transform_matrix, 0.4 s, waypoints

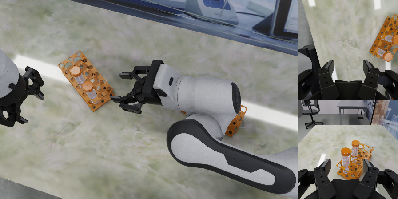R 445 128 187, 0 90 -43, 100 0 1, 64. L 292 292 275, 0 0 -100, 99 -16 0, 58. Camera 172 -50 872, 36 12 -93, 31 -95 0
right matrix: -0.013 1.000 0.005 0.445 0.425 0.002 0.905 0.128 0.905 0.014 -0.425 0.187; gripper: 0.064
left matrix: 0.158 0.987 0.002 0.292 0.987 -0.158 0.003 0.292 0.003 0.001 -1.000 0.275; gripper: 0.058

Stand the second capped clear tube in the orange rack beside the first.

right matrix: -0.005 1.000 -0.003 0.437 0.444 0.004 0.896 0.126 0.896 0.003 -0.444 0.188
left matrix: 0.158 0.987 0.001 0.292 0.987 -0.158 0.003 0.292 0.004 0.001 -1.000 0.275
